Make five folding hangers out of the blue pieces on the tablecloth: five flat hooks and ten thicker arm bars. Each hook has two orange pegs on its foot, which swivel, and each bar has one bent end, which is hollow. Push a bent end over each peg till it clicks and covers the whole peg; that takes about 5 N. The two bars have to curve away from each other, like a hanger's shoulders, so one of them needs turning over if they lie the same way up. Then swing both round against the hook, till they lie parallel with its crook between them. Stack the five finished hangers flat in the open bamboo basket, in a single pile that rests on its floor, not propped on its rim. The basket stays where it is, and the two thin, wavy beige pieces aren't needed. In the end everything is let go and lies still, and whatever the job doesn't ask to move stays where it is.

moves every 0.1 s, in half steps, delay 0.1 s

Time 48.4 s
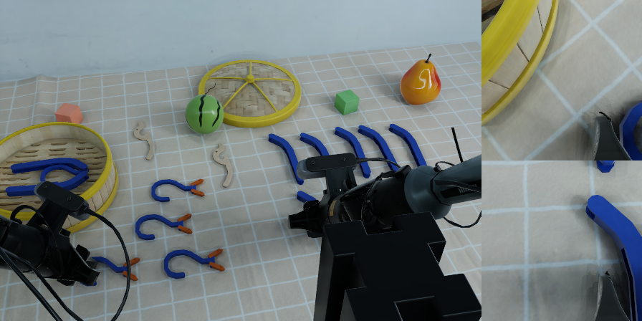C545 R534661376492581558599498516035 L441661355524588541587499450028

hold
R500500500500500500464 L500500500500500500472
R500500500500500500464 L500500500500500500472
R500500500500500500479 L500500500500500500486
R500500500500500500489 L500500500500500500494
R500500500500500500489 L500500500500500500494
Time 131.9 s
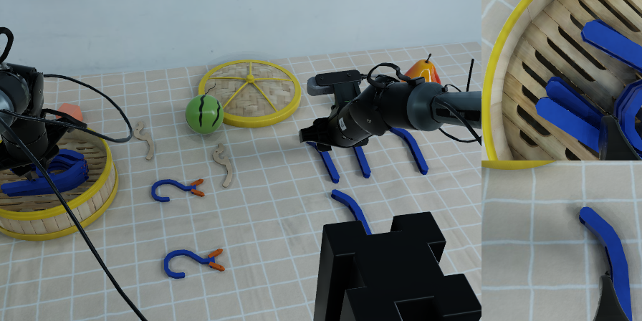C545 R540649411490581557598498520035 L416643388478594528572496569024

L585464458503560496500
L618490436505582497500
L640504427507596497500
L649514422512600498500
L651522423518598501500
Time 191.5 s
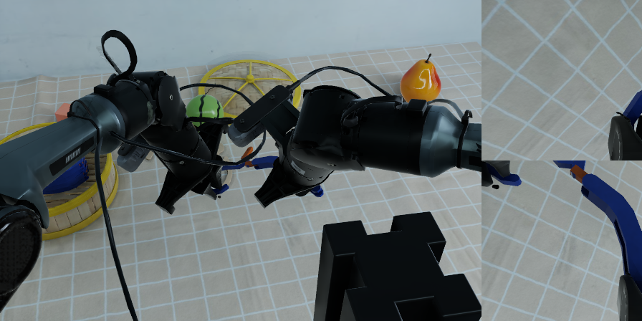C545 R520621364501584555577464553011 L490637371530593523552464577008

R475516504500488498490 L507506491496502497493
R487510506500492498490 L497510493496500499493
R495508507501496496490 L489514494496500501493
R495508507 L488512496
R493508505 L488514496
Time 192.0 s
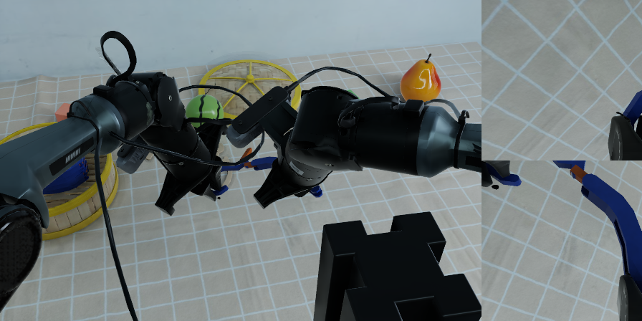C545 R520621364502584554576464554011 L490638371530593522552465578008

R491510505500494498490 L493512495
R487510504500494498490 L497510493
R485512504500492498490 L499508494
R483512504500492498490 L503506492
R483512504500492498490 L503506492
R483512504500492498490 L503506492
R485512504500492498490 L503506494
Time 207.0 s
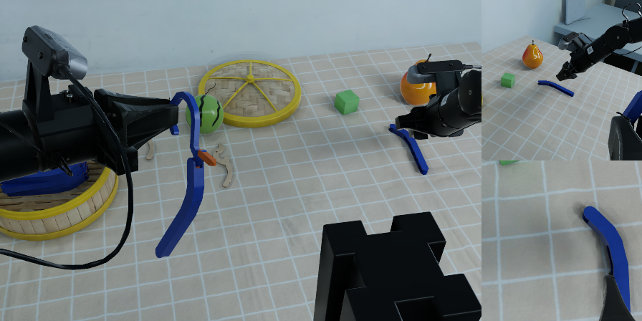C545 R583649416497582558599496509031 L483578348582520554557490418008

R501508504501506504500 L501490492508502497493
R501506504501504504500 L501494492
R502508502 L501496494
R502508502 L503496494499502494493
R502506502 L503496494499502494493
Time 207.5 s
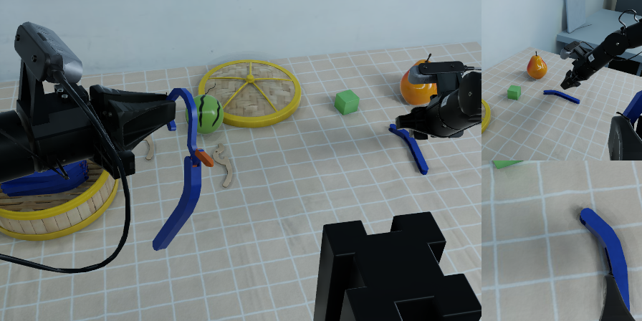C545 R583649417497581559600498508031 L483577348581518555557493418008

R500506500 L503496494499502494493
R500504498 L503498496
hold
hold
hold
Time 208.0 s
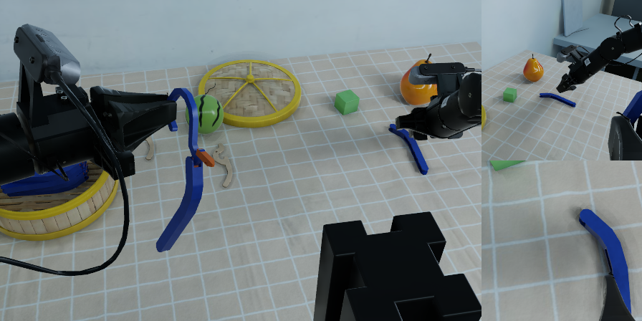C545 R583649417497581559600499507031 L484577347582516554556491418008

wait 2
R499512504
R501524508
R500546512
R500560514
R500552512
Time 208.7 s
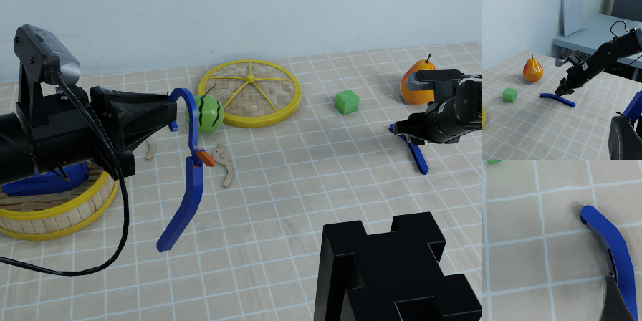C545 R583656418497581558600499507031 L484577347582516554556491418008

R499538508
R499516504
R500504502
hold
hold
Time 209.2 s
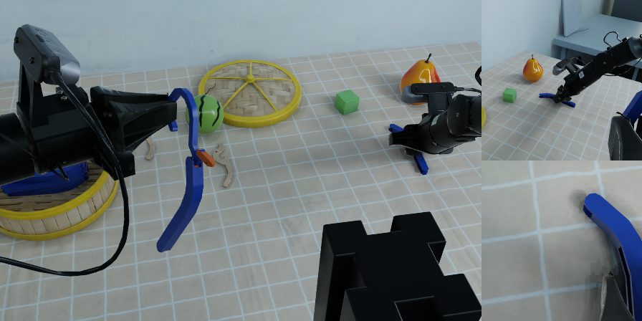C545 R583661419497581558600499507031 L484577347582516554556491418008

R500500500500500500469
R500500500500500500468
R500500500500500500482
R500500500500500500489
R500500500500500500489
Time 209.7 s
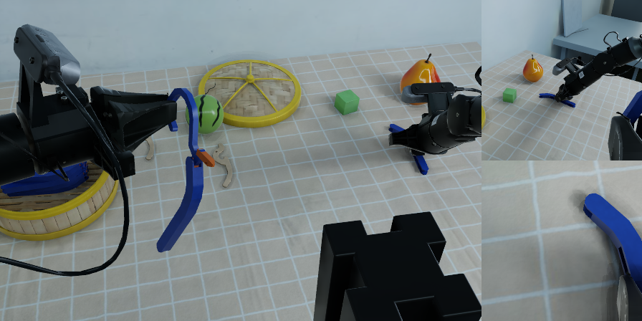C545 R583661419497581558600499507011 L484577347582516554556491418008

R500500500500500500489
R500478500
R500458500
R498440498
R498424500502502502490
R493434495501504504490
R488450486501506508490
R476458470498510514490
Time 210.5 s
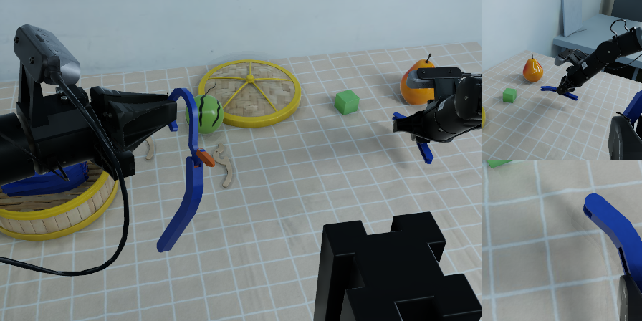C545 R583651418496581558600501505011 L484577347582516554556491418008

R466458457495512521490
R451452434493518531490
R439446420493522537490
R427436403491526547490
R421428392488528553490
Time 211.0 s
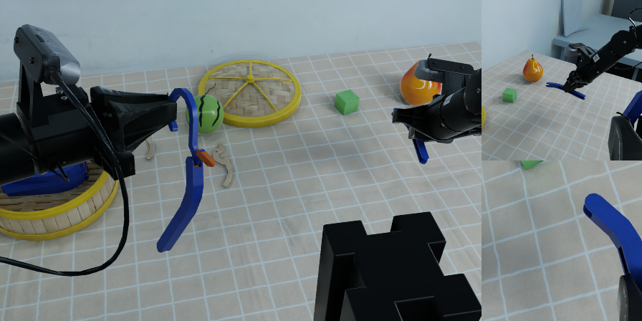C545 R574641405488582557598520492011 L484577347582516554556491418008

R414420381487526561490
R409416374487526565490
R404414369486522569490
R402412367484520570490
R402410365482514572490
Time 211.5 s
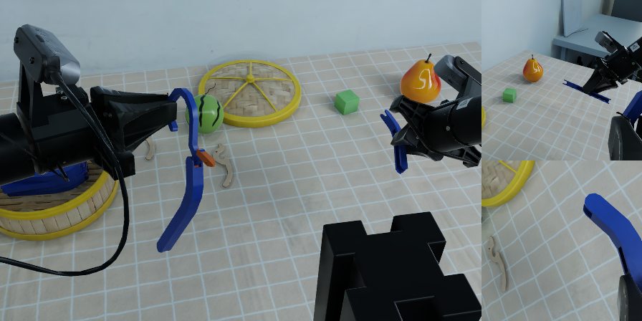C545 R556623380463575556577558472011 L484577347582516554556491418008

R402410365481510574490
R401410362479502574490
R401410362475496573490
R403410363470488570490
R403408361466480570490
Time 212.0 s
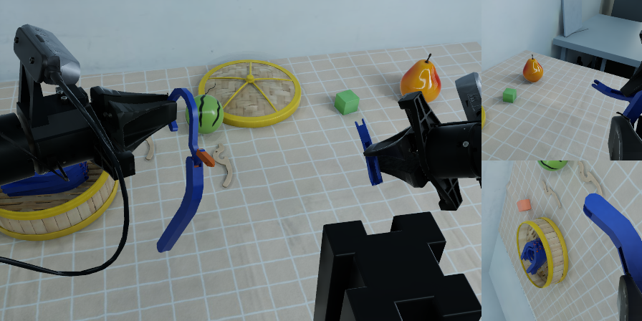C545 R536604353432554549539584461011 L484577347582516554556491418008

R405408359460472567490
R407408357457466562490
R414412364452462556490
R422416372449458547490
R432420385452458540490
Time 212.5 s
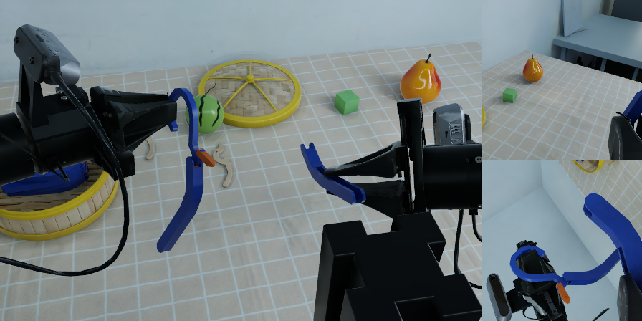C545 R518587327407530520513580441011 L484577347582516554556491418008

R438422394455460534490
R450434414462466525490
R460448430467470518490
R471460447476476513490 L507498493500504500493
R480468457482480510490 L514498488500506500493
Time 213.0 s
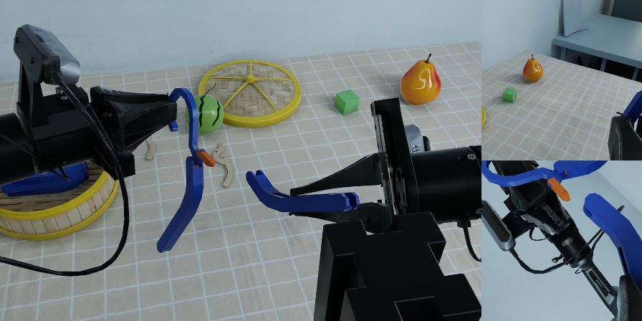C545 R508575311401515495514566426011 L484577347582516554556491418008

R488476470489486506490 L521498483500510500493
R491482477493490505490 L525496479500512500493
R494486483495492503490 L521498483500510500493
R496488487495492503490 L512498488500506500493
R497488490498494502490 L507498493
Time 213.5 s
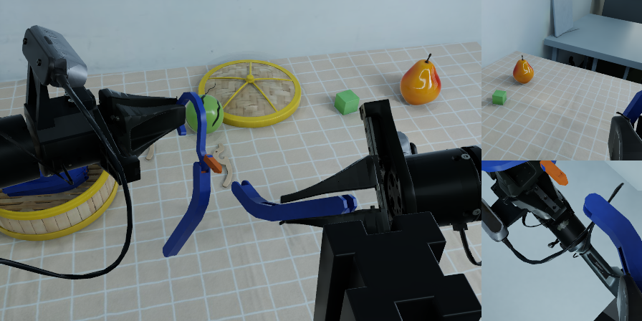C545 R507573309401513491515563424011 L486577345585516551553491415008

R498488488498494502490 L505500495
R497490490 L505500495
R499496494 L505500495
R501498496 L505500497
L503500496
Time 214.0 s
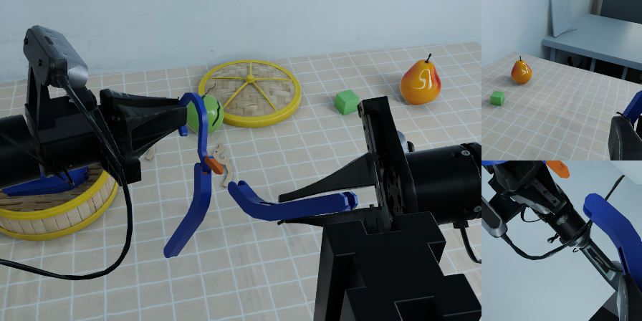C545 R507572307401512488517562424011 L487576344585516550552491415008

hold
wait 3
L507498495502502500493
L512494490502504500493
L514490486504506501493
L514490484504506499493
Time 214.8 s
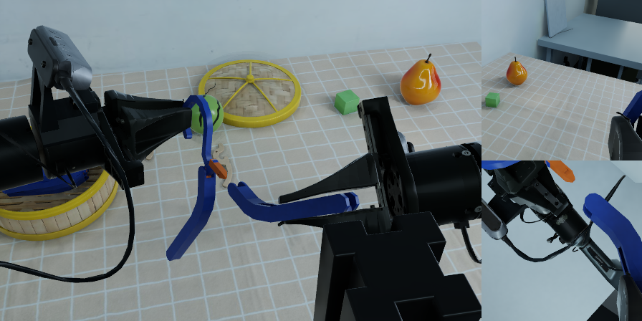C545 R507572307401512488517562424011 L488576343586516548550492414008

L510490487
L507492493
L502496498
hold
hold
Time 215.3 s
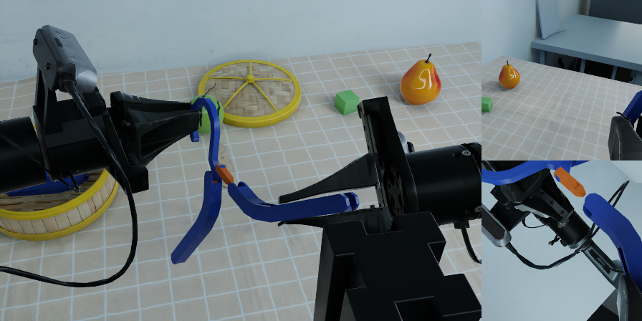C545 R507572307401512488517562424011 L490575341587515546548493412008

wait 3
L502498500502500500493
L505496497
L507496495
L507498495502502502493
L505500497
L505500497
L505500497502502502493
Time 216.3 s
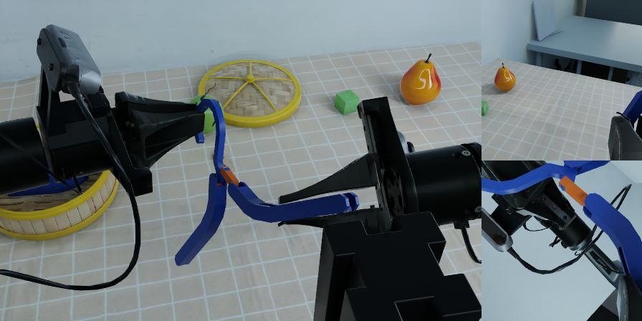C545 R507572307401512488517562424011 L491574339588514545546494411008

L505500497
L507500493
L507500491502502502493
L507500491502502502493
L507502493502502502493
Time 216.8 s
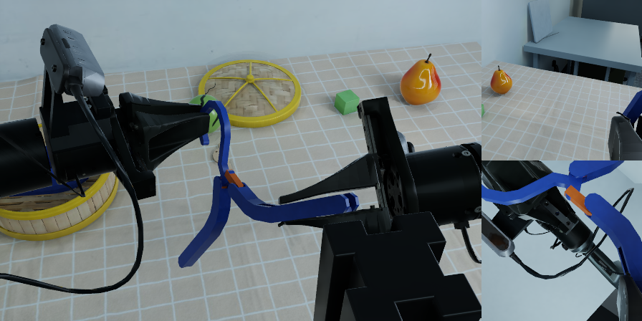C545 R507572307401512488517562424011 L493573338589514544545496411008

R497504506504506501490 L507504493
R492506511508512499490 L507504493
R491508521508516499490 L512502484500508500493
R491510531506520499490 L520500473500514500493
R495512538507522497490 L528498460498520500493
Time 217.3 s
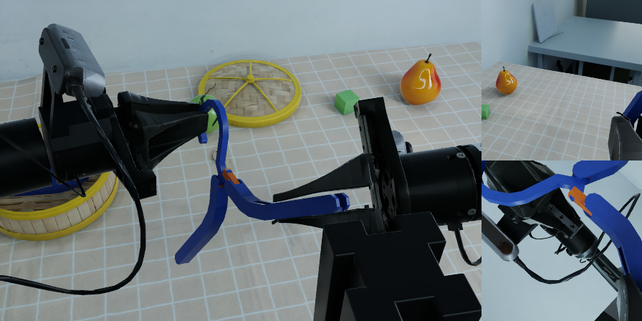C545 R505572308401513493514564425011 L493573338588514545546497411008

R496514544505524497490 L529496452498524498493
R497512546505526497490 L532494444498526498493
R501512549505526497490 L533494442498526498493
R501510547504524499490 L530494446496526497493
R503508547504522499490 L530496448496524497493
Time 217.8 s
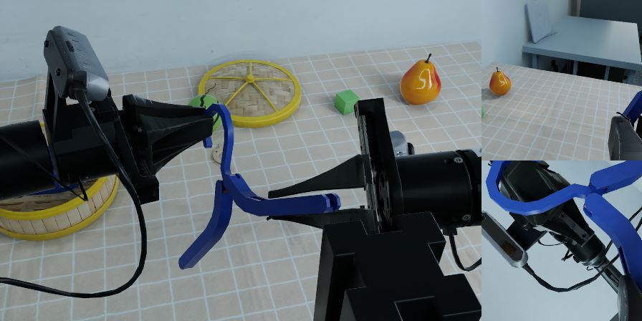C545 R505572309401513497510565425011 L493573337589514543544498410008

R503508547504522499490 L530496448496524497493
R503508549504520499490 L530496448496524497493
R504506527502512498490 L519498468496516497493
R503504505502504500490 L508500489498508500493
R505502493500500500490 L500502500498502500493
R505502480500496500490 L492504513498496500493
R503506482 L492504513
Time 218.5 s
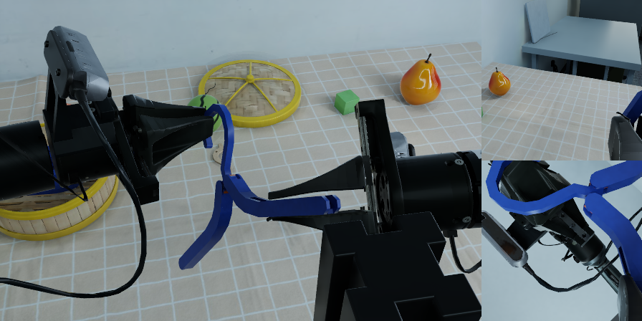C545 R505572308401513498510566425011 L493573337589514543544497410008

R502508484498496498490 L494504513
R503508490 L497504510
R503508494 L499502506
R502508498500498500490 L499502504498500500493
R500508498 L502502502
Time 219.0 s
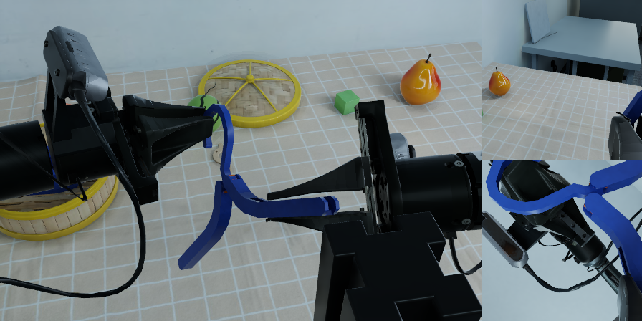C545 R505572308401513498510566425011 L493573337589514543544497410008

R500508498
R500506498 L499502504
R500506498 L499502504
R500506498 L499502504
R500506498 L499502504
R500506498 L499502504
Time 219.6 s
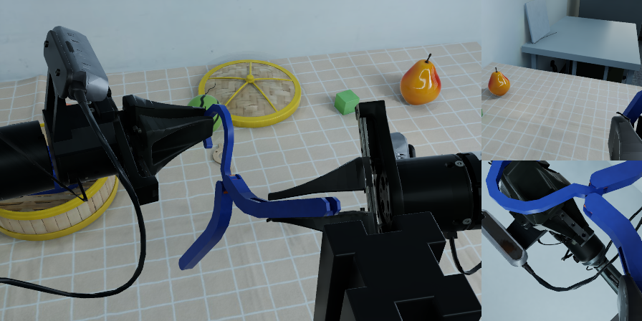C545 R505572308401512498510566426011 L494573337589514543544497410008

R500506498
R500506498
R501504496
R501504496
R500504498
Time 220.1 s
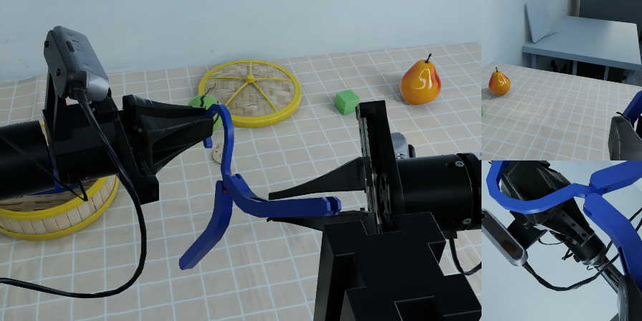C545 R505572308401512498510566425011 L494574337589514543544497410008

R500504498
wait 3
R500502502498502498521
R500502502500502498521 L500500498
R500502502500500498516
R499498504
R499496504
R499494504
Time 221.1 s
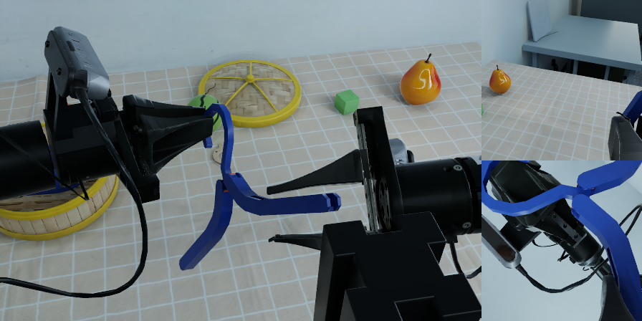C545 R505573308401513496511564424031 L493574337589514544544496411008

R499494504
R499494504
R518492505 L500504502496500499493
R536490505 L497508506490498499493
R553496522502512498540 L493530521465486489493
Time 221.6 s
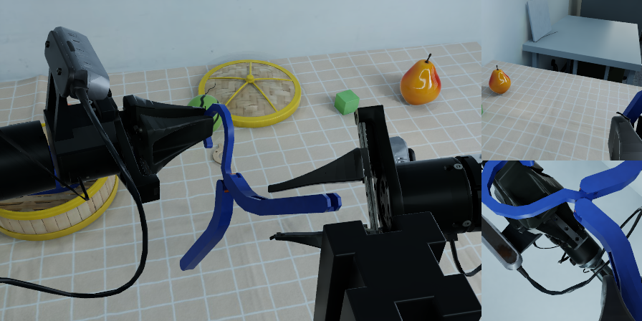C545 R506573309401514498511565425031 L493574337589514543545495411008

R568500534503522496540 L488550539440474481493
R568524578500542484540 L484584558413460473493
R562542614497558475535 L478606572397450469493
R519568632489550464522 L475632573389446468493
R480580639483540461508 L476648571389444470493
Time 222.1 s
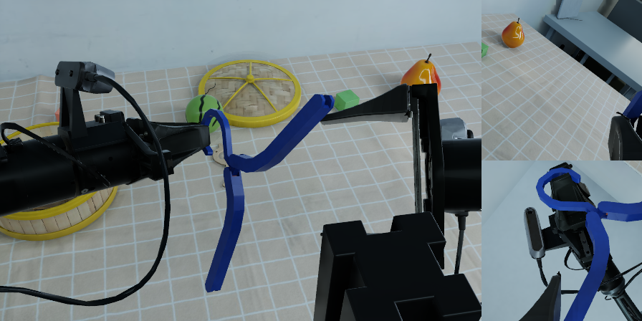C545 R518578325406526523500566425098 L490589348580526555558442443008

R449576618485526465500 L479646562401448474493
R434572596486516470500 L480638554412450479493
R445550561492508483500 L485598536441464487493
R462528539497506492500 L489562521464478495493
R465524529 L495530509486490500493
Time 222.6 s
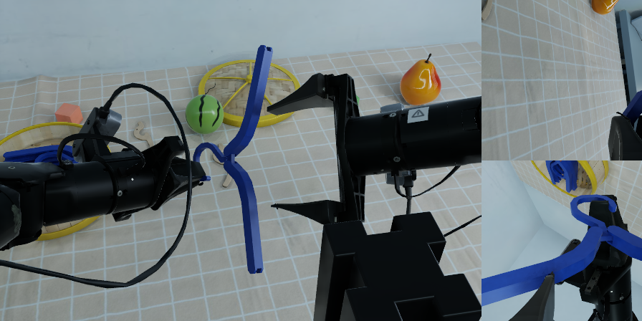C545 R507594344417548529505558418098 L487614358567547557555417503008

R459528531 L497514504494498501493
R452538538 L498508502
R444540540 L498506500
R441542542
R440546540 L503500496
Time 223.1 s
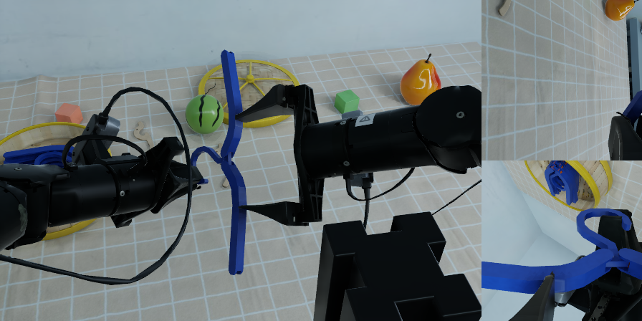C545 R497603351418549530505558419098 L486616359566548558555417507008

R445542534 L505500497
R451538529 L505498497
R467522521 L505496497
R480512513 L504496499
R491502509499502504467
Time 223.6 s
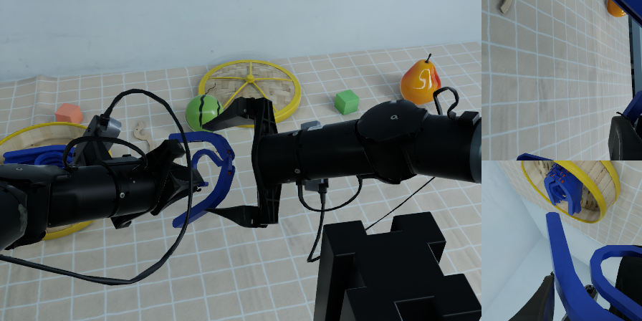C545 R489611356418549530505558419098 L486616358566549557556417506008

R495496505501502504467
R497492504501502504480 L497498504
R498494502499502504493 L495498505
R500496500498502502493 L495500503
R500496500498502502494 L495502503
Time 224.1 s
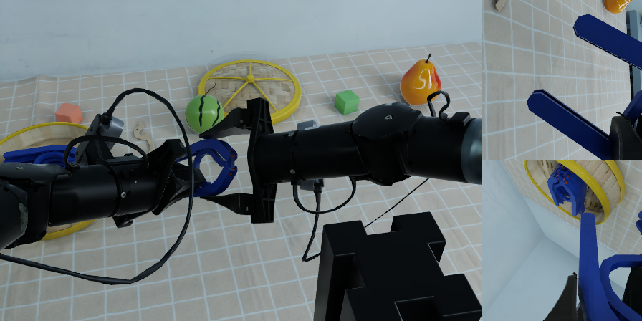C545 R488611357418547531504559420072 L487616358567548556556417505008

R500496500498502502504 L495502503
L495502503
R500496500 L496502501
hold
hold
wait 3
